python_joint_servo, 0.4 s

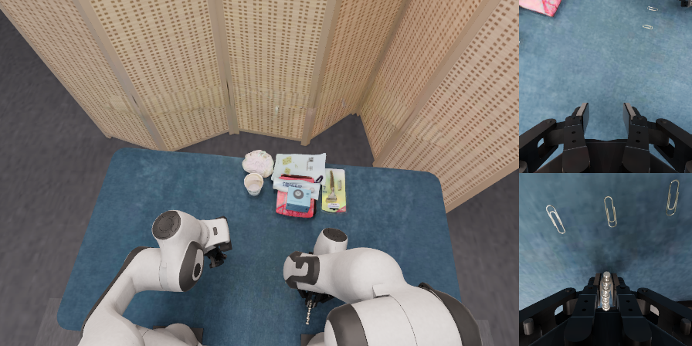R joints 3 -1 6 -173 16 142 -41, 161 -198 28, -49 9 -87, -18 -98 0, 12. L joints -12 -42 -10 -172 -28 137 29, 288 108 200, 7 -25 -97, -96 -27 0, 40. Camera 71 -30 1185, 44 3 -90, 6 -100 0
right.servo_j([0.054, -0.025, 0.113, -3.017, 0.287, 2.474, -0.709])
right.gripper.move(0.012)
left.servo_j([-0.214, -0.731, -0.182, -3.006, -0.490, 2.383, 0.500])
left.gripper.move(0.040)

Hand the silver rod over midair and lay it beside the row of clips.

right.servo_j([0.063, 0.005, 0.113, -3.003, 0.289, 2.488, -0.714])
right.gripper.move(0.000)
